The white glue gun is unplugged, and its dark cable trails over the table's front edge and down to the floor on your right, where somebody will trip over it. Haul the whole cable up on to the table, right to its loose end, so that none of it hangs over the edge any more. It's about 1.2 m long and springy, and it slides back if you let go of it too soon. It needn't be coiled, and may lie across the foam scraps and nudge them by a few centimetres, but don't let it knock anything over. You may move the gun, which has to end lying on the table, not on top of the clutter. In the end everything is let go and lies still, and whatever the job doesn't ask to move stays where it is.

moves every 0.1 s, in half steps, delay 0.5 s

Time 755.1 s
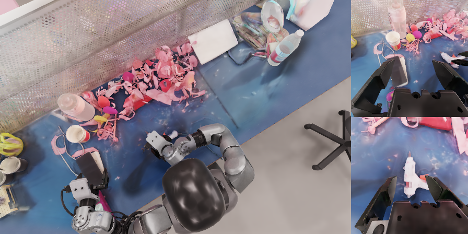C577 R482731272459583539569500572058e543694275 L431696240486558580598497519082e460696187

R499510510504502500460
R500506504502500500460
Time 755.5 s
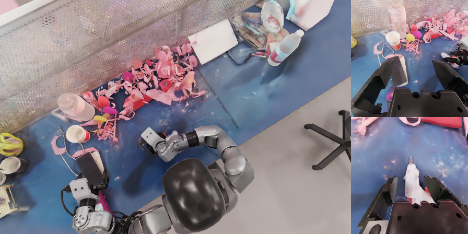C577 R479739275461583540570499571056e540696272 L431696240486558580598497519082e460696187

R504504500500500500464
R502502500500500500464
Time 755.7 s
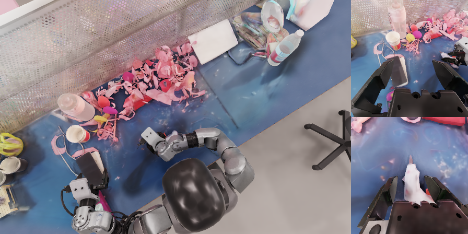C577 R479739276461583541571499571042e540696271 L431696240486558580598497519082e460696187

hold
hold
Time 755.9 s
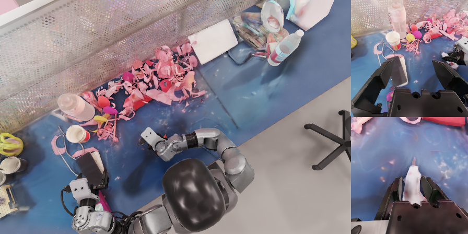C577 R478739276461582541571499571037e540696271 L431696240486558580598497519082e460696187

hold
hold
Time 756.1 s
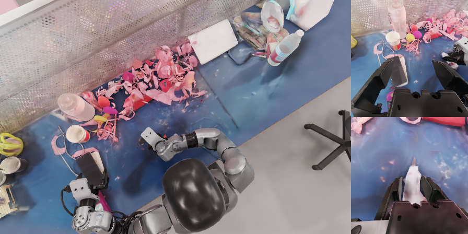C577 R478739276460582541571499571037e540696271 L431696240486558580598497519082e460696187

hold
R500484504504498504490 L508498502504510502500
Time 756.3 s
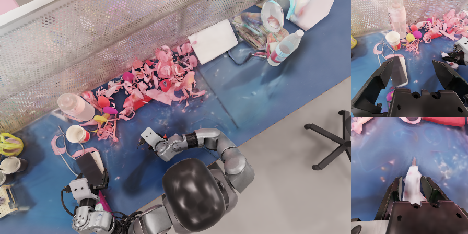C577 R478739276460582541571499571037e540696271 L431696240486558580598497519082e461696187

R498464508508498508490 L516494503506522502500
R495430516517496517490 L526490505512538503500
R489404521521496525490 L532486506514548505500
R490382533528494531490 L538486508518554505500e509494480
R490368541532496536490 L540484508518558507500e503488478
R493356550538496540490e525482523 L545482510520560505500
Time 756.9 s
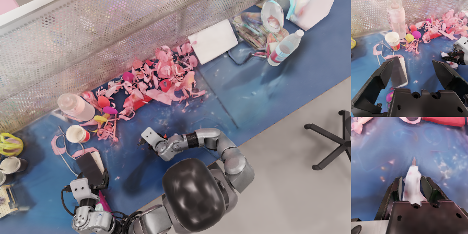C577 R479738277459581541570499571037e541696272 L432696241490556582599497514082e461697187

R495348556540498544490e527480521 L543478510522560507500
R497340566542500548490 L545482510520560505500
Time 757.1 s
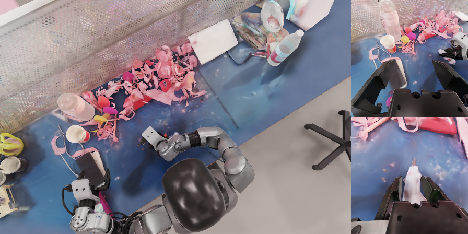C577 R479732278454577545569499572037e543695273 L435695242501553585600498501082e462697186

R502342570542500548490 L544484508520560505500
R497338564543498550490 L546484508522560503500
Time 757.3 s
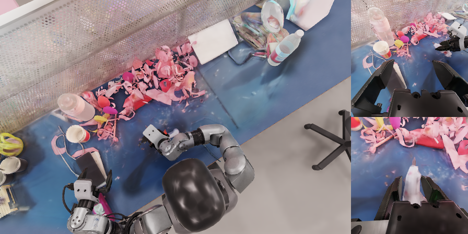C577 R479722282447569550568500573037e545694276 L438695242514549586599499484082e462697185

R501336566543500550490 L546482506522560505500
R503334562543500550490 L544482506522560503500
